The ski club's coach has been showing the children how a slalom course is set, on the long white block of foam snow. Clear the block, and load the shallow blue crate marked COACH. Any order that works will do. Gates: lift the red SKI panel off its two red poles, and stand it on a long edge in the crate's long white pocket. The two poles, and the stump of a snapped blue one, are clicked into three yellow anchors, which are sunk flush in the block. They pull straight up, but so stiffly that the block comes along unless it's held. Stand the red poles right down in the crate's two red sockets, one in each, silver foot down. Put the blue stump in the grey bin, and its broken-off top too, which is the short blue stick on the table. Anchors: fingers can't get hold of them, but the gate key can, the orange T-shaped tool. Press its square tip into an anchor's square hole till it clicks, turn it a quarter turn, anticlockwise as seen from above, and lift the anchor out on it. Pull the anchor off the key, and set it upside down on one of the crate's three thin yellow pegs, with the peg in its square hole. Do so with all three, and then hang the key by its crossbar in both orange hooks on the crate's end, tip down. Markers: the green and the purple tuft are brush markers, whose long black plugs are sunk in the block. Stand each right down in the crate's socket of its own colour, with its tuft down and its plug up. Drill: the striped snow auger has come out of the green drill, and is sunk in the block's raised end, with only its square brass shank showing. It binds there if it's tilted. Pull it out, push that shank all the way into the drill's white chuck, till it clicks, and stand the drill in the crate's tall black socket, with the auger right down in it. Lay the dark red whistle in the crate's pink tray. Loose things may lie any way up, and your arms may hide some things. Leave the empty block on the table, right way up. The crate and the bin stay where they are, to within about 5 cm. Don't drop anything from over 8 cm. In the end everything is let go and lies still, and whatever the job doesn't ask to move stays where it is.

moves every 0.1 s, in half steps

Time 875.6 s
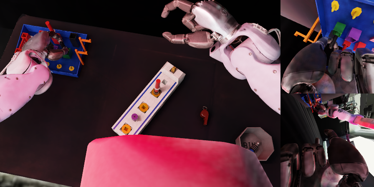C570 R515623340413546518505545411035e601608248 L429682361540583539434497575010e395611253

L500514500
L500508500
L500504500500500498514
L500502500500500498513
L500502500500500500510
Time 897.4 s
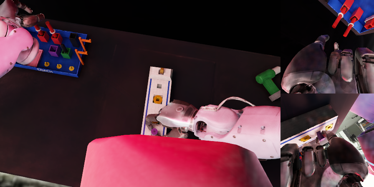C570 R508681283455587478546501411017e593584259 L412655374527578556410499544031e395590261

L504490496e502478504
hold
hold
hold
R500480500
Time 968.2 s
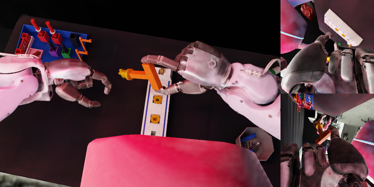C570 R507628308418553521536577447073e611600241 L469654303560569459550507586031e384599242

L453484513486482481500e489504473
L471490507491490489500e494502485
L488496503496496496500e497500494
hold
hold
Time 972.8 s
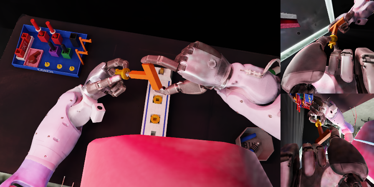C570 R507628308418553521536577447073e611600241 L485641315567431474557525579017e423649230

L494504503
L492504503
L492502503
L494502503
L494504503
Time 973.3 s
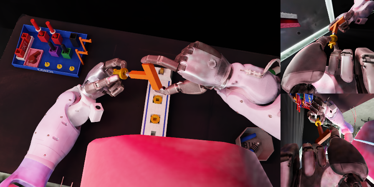C570 R507628308418553521536577447073e611600241 L484642315567431474557525579017e423648230

L492504503
L494502503
L494502503
L496500502
hold
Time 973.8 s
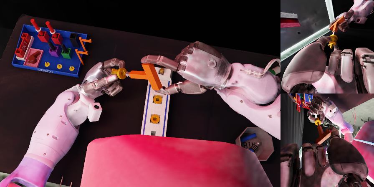C570 R507628308418553521536577447073e611600241 L482643316567431474557525579017e421648231

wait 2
L500502500503500508490e492496503
L498512502509506531490e467482514
L487526507519510560490e441462528
L463542516525510582490e419442535
L432556523527508598490e409424534
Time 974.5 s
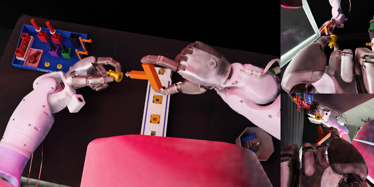C570 R507628308418553521536577447073e611600241 L477650318589476460546539580017e409639236

L395560533527504604490e406412526
L366552541527498600490e415408517
L355536540524494590490e430412505
L371518534520494570490e447428498
L416506521512496541490e470456497
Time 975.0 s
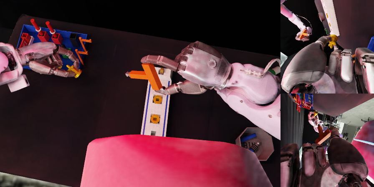C570 R507628308418553521536577447073e611600241 L446661326577553465510544589017e391618240

L467500508504498516490e490484497
L494500501
hold
hold
hold
L500514504503498506490e500500502
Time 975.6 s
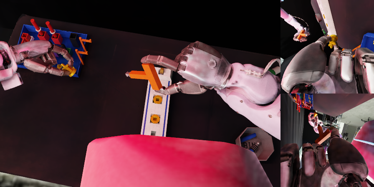C570 R507628308418553521536577447073e611600241 L443661327575557466507544590017e390616240

L498544516508498521490e503498510
L491576531515498543490e509494523
L483590544522500558490e511492531
L474586553531502563490e514490533
L466568560537506560490e512486533
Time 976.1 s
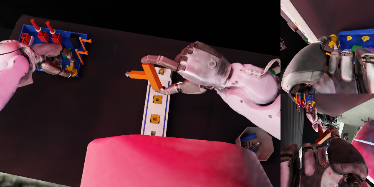C570 R507628308418553521536577447073e611600241 L438682337540590482491524597017e392615246

L468544556536508552490e511484531
L475522547531508541490e509486523
L487510530521506524490e505492513
L495502513509504509490e503498506
hold
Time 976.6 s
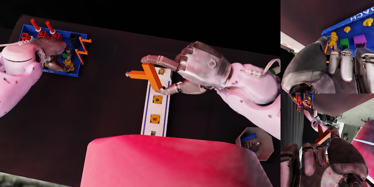C570 R507628308418553521536577447073e611600241 L433687346514599499492502600016e394612250

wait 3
L502502500
L504506500500498500490
L504506500
L502506500
L500508500
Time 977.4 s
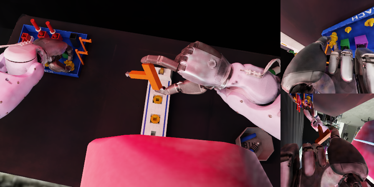C570 R507628308418553521536577447073e611600241 L434688346514599499492502600016e394613250

L500508500
L500508500
L500508500
L500508500
L500508500
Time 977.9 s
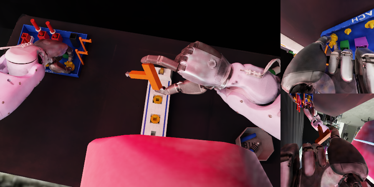C570 R507628308418553521536577447073e611600241 L434690346514599499492502600016e395614251

L500504500
hold
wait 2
L500506500
L500510500
L502506500498500500514
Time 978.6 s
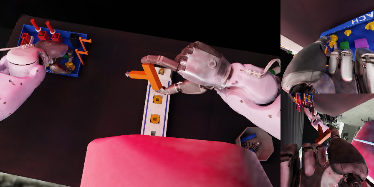C570 R507628308418553521536577447073e611600241 L434691346514599499492503600017e395614251

L502502500500500500512
L500500500500500500510
hold
hold
hold
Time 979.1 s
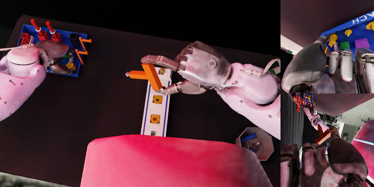C570 R507628308418553521536577447073e611600241 L434691346515599499492503600023e395614251

L500460498
L500420498
L494412503500498500512
L496420502500498500512
L498420502500500502507
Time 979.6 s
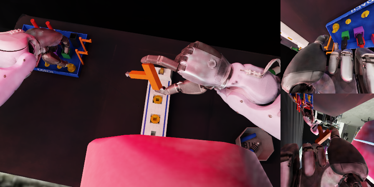C570 R507628308418553521536577447073e611600241 L434672345515599498492503600034e391608249

L498420500
L498454500
L496488502
hold
hold
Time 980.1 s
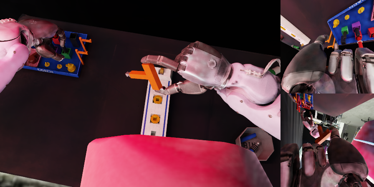C570 R507628308418553521536577447073e610600241 L434664346514599498492503600034e389604248

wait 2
R494496499498500500490e498498502
R474488497492502505490e491490513
R449478493485502508490e483482526
R430474487477502509490e474472537
R417478481469504507490e465462546
